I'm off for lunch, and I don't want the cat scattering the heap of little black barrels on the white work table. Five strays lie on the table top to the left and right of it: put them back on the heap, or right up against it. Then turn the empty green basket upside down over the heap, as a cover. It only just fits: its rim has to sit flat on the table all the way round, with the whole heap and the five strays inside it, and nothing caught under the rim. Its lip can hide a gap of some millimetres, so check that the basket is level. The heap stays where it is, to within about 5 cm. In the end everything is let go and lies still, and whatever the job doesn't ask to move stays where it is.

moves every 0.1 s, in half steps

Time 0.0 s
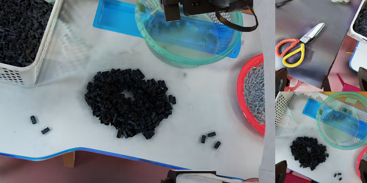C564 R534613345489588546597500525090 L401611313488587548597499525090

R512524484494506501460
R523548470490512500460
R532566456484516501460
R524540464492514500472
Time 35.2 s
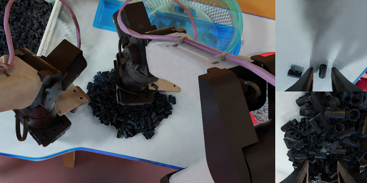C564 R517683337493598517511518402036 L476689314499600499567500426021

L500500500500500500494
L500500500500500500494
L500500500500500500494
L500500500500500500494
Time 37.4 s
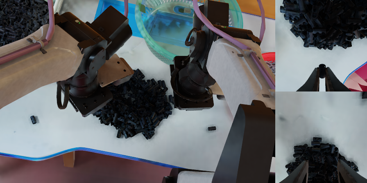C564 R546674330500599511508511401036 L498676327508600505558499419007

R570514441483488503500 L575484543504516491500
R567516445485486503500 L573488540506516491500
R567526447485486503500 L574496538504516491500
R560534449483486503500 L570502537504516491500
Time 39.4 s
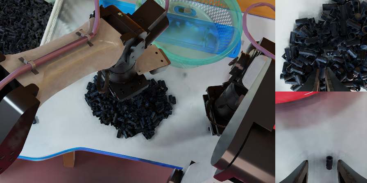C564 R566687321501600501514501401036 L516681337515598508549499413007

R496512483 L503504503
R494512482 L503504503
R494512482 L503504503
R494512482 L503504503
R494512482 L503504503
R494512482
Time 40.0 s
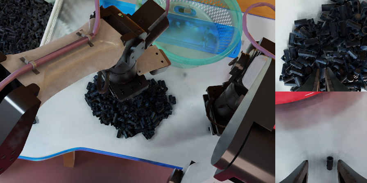C564 R566687321501600501514501401036 L516682337516598508548499413007

R494512482
R495508485
R498504491
R499500496
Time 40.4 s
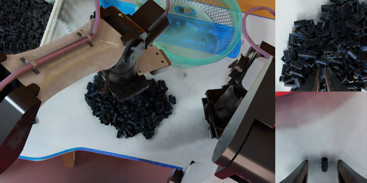C564 R565688319500600499514499401036 L517682337516598508548499412007

R499500496
R497500495
R497500497
R497500497
R497500497
hold
R497500497
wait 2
L500498500500500500521
L500498500500500500521
L500498500500500500513
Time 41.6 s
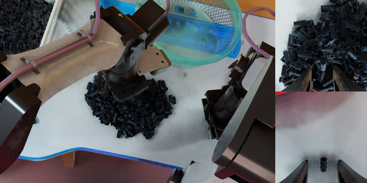C564 R565689319500600499514499401036 L517682337516598508548499412027

hold
hold
hold
R494484499 L500468500
R488470499502502500500 L500438500
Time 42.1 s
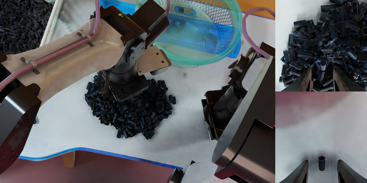C564 R565688318499600498514498401036 L517681337516598508548499412027

R490470500 L502440500
R493480505 L481446494502516502500
R496494507 L457456481501530506500
R498510510 L438460473500544508500
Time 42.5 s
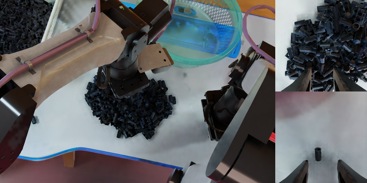C564 R564686317500600498513498401036 L515678336514599505540499408027

R500522510 L428452472503550507500
R500522510 L425450478505552505500
R500514510 L427456480505554503500
R503504515 L427464476505556503500
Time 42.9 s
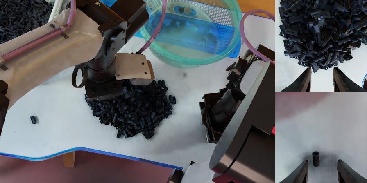C564 R564688316499600497513498401036 L503675332511599501517499401027

R503502515 L430470475505556503500
R501502513 L431474477505556503500
R499502512 L435472480508558502500
R500502510 L432476481508558502500
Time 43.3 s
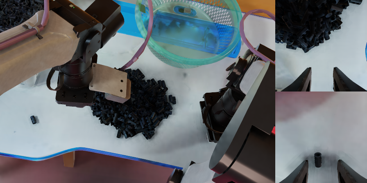C564 R564688317499600498513498401036 L492675327507600497490498400027

R500502510 L430478481507558504500
R500502510 L430482483509558504500
R500502510 L430486483509556504500
R500502510 L451484490509542504500
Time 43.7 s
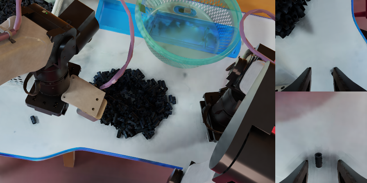C564 R564688317500600498513499401036 L482676323504600495465497406027

R498500508 L457488493509538504500
R499500506 L460490496510536502500
R499500504 L455494490507534504500
L462488496505526503500
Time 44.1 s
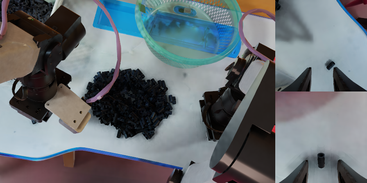C564 R564689318500600499513499401036 L476678321502600496450497414027

L473488500508522502500
L478492499508520502500
L477494495505518503500
L476494497505516503500
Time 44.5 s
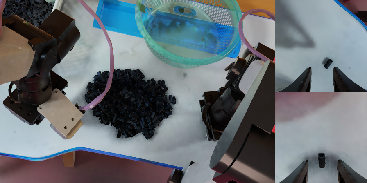C564 R564689318500600499513500401036 L474680321500600496441497419027

L480494500506514501500
L478496497506514501500
L478494497506514501500
L484488499506510501500
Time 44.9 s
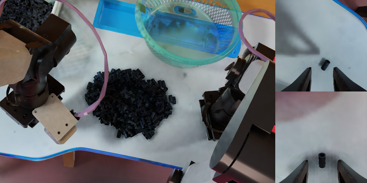C564 R564689318500600500513500401036 L472682320499600496436497424027

L487482501506506501500
L489478502506502501500
L490478500
L490478500
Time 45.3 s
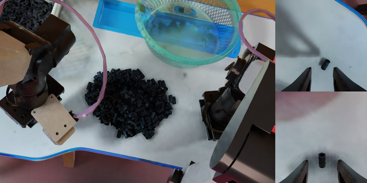C564 R564689318500600500513500401036 L472683320499600497434497425027

L490478500
L490478500
L490478500
L490478500
L490482498
L491492496
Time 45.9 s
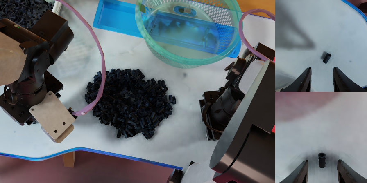C564 R564689318500600500513500401036 L472680321500600500434500425027

L493502492
L494504491
L494504491
L494504491
L494504491
L496504491
L495502493
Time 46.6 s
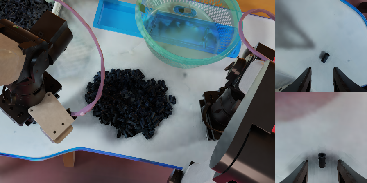C564 R564689318500600500513500401036 L471680321499600500434499425027

L497502495
L498502498
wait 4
R500500500500500500495
R500500500500500500495
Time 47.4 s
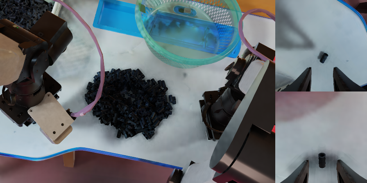C564 R564689318500600500513500401033 L471680320499600499434499425027

R500500500500500500494
R500500500500500500494
R500500500500500500494
R500500500500500500494
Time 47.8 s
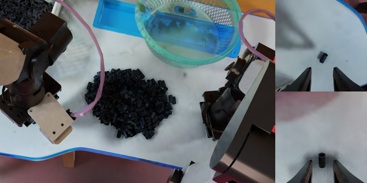C564 R564689318500600500513500401025 L471680320499600499434499425027

R500500500500500500494
R500500500500500500494
R500500500500500500494
R500500500500500500494
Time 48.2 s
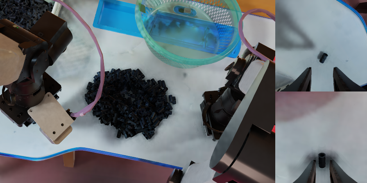C564 R564689318500600500513500401016 L471680320499600499434499425027

R500500500500500500494
R500500500500500500494
R500500500500500500495
R500500500500500500495
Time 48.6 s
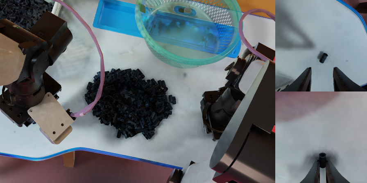C564 R564689318500600500513500401007 L471680320499600499434499425027

R502500502500500500495
R500500500500500500495
R500500500500500500495
R500484500500500500507
R500470500
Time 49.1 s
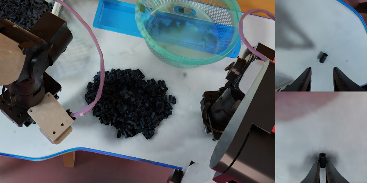C564 R563688318499600499513499401007 L471680320499600499434498425027

R482448508503492497500
R465430521508482493500
R454426525510476490500
R442442522508478491500
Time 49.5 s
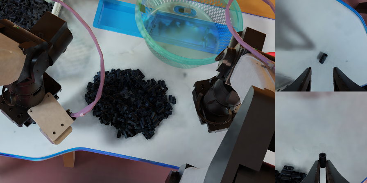C564 R557680322502600505525504403007 L471680320499600499434498425027

R437458519504478491500
R432468522504480489500
R435472529507482487500
R435474537511482486500
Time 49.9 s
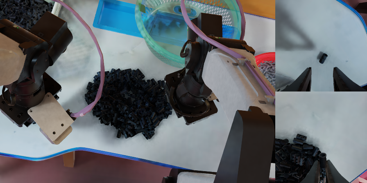C564 R543677325503600506541504409007 L471680320499600499434498425027

R438476540514484484500
R436482544515484485500 L498506502505506503500
R437488548515484485500 L496512501509514508500
R436490552517484487500 L496518501512520511500
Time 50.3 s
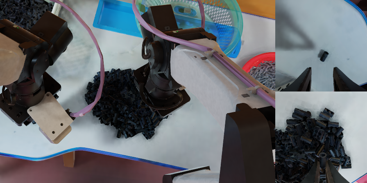C564 R530676329507599510555505416007 L470680321497600501433499426027

R440494553517484487500 L494524499514524513500
R446496552519486490500 L495524495512524513500
R455498548517488489500 L498520498512524511500
R464496543516490491500 L500514500510520508500
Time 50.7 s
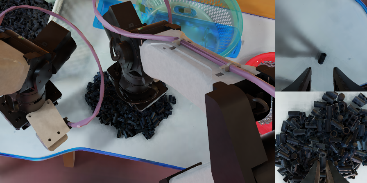C564 R520678333509598515564505423007 L469683321492600506426498432027

R471494541516492493500 L498512500511518506500
R483492533513496495500 L500510498507514504500
R494496527511500494500 L501514496505510503500
R501502525511502496500 L503514497504506501500
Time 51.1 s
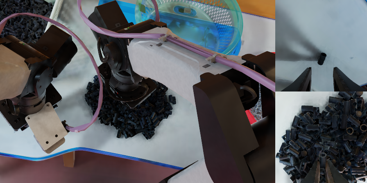C564 R517679335510598518566507425007 L469684322490599509423498436027

R504506521509502496500 L503520497504506501500
R504510519509502496500 L502524492
R505514513507502495500 L500526492
R509516508505502495500 L500526492
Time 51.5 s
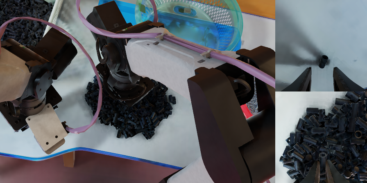C564 R516681337510598520566508425007 L469686322490599510423499436027

R509514506505502495500 L502522492
R509506506505502495500 L502518492
R509502506505502495500 L500514492
R509500506503500495500 L500512492
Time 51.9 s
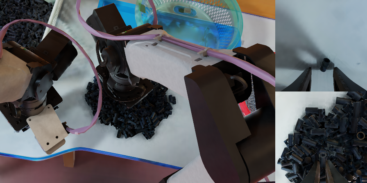C564 R516682337510597520566509425007 L469688323491599511423500436027

R509500504503500495500 L498510489
R509500504503500495500 L498510489
R509500504503500495500 L498510489
R509500504503500495500 L498510489
R509500504503500495500 L498510489
R509500504503500495500 L500508490
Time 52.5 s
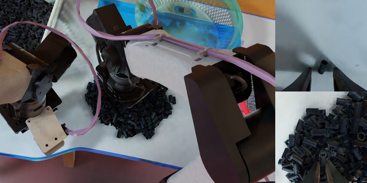C564 R516682338510597521566509425007 L468688322490599511422499437027

R508500502 L501506494
R506500501 L503502497
R504500501 L503502497
L503504497
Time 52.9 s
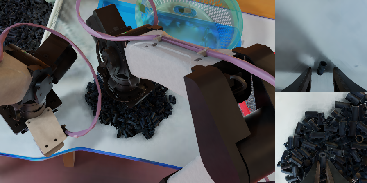C564 R517682338512597521566509425007 L468689322490599511422499437027

L503502497
L503504497
L503502497
L503504497
L503504497
L503502497
L503502497
R500500500500500500519 L503504497498500498495
R500500500500500500519 L503504497498500498495
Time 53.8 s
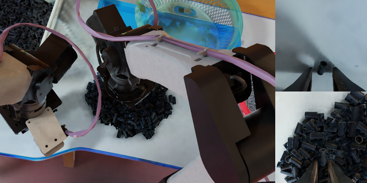C564 R517682338512597522566509425019 L468689322490599511422499437024

R500500500500500500512 L503502497498500500494
L501502494498500500494
L501502494498500500494
L501502494498500500494
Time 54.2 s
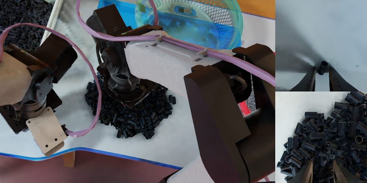C564 R517682338512597522566509425025 L468689322490599511422499437016

L501502494498500500494
L501502494498500500495
L501504494498500500495
L501502494498500500495
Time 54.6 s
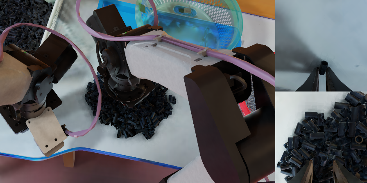C564 R517682338512597522566509425025 L468689322490599511422499437008

L501502494498500500495
L501502494498500500495
L501502494498500500495
R500480500 L501488496498500500507
R500460500 L501472496
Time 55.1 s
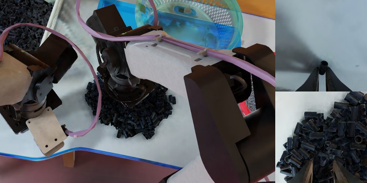C564 R517682337512597521566508425025 L468689322490599511422499437008

R523450487507494504500 L507460497498488498500
R543440481519488506500 L514446501499478494500
R558448469523484507500 L524438511503470488500
R570466460519482506500 L535438516503464486500
